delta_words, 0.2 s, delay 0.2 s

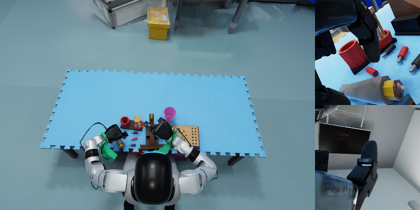R -16 884 421, -47 50 73, -76 -65 -4, 59, tips 2 50 128, -1 120 121, -42 46 51. L -202 1053 410, -2 99 13, -94 3 -34, 58, tips -9 -53 130, -10 -120 126, -46 -48 60. Camera 1105, 2 85 52, 100 -2 0

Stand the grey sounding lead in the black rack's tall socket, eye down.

R right 0 open 6i500499500 L left 5 down 8 away 6 tipaway 1 cw 1 tipleft 2 close 2i500501500
